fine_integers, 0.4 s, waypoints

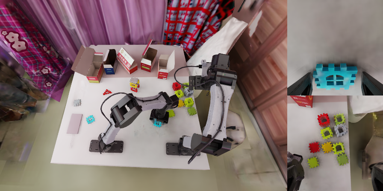R 278 -272 294, 44 1 -90, 2 -100 0, 98. L 163 -83 14, -20 3 -98, -21 -98 1, 65. Camera -140 3 944, 47 1 -88, 4 -100 0
27772,-27222,29361,-30560,-251,-7169,9815,16276,-8327,1434,-30971,3340,3239,6506

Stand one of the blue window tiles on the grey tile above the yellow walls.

27763,-27211,29379,-30555,-252,-7174,9820,16369,-8367,1945,-30953,3335,3258,5458
